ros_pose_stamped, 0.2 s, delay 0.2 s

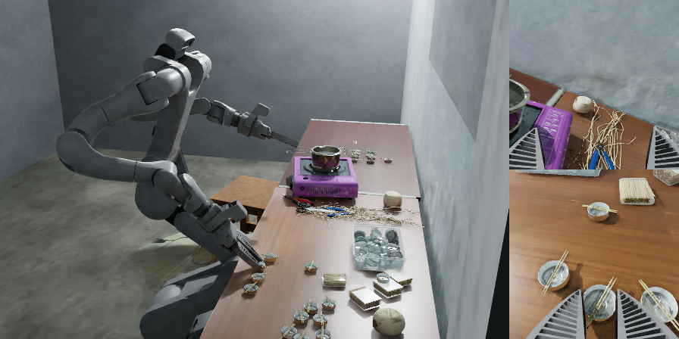R 176 -298 23, 66 13 -74, 20 -98 0, 35. L 220 258 245, 94 0 -34, 12 -94 32, 119. Base. Camera 455 -1729 866, -19 92 -34, 98 20 0
right_pose: {position: {x: 0.1764, y: -0.2977, z: 0.0232}, orientation: {x: -0.929, y: -0.091, z: -0.357, w: 0.037}}
right_gripper: {position: 0.0349}
left_pose: {position: {x: 0.2204, y: 0.2575, z: 0.2449}, orientation: {x: 0.807, y: 0.144, z: 0.564, w: 0.100}}
left_gripper: {position: 0.1186}
base: {forward: 0.0000, left: 0.0000, turn_left: 0.000}

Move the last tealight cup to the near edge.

right_pose: {position: {x: 0.1771, y: -0.2966, z: 0.0218}, orientation: {x: -0.929, y: -0.093, z: -0.357, w: 0.038}}
right_gripper: {position: 0.0526}
base: {forward: -0.0001, left: 0.0001, turn_left: 0.001}
